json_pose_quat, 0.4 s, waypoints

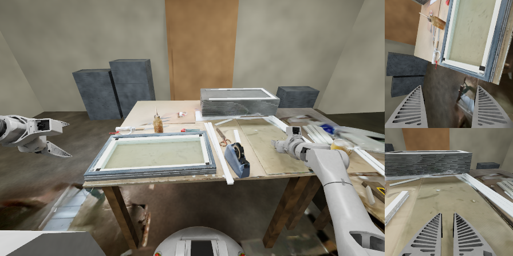R 479 -426 58, 88 -9 -47, -10 -100 0, 26. L 269 537 221, 74 7 -67, -64 -23 -73, 119. Base. Camera -234 28 573, 86 1 -51, 1 -100 -1
{"right": {"position": [0.479, -0.426, 0.058], "rotation": [0.027, 0.856, -0.041, 0.514], "gripper": 0.026}, "left": {"position": [0.269, 0.537, 0.221], "rotation": [0.276, -0.725, 0.556, -0.298], "gripper": 0.119}, "base": [0.000, 0.000, 0.000]}

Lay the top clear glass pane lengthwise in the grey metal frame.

{"right": {"position": [0.479, -0.426, 0.055], "rotation": [0.026, 0.856, -0.042, 0.514]}, "base": [0.001, 0.000, 0.000]}
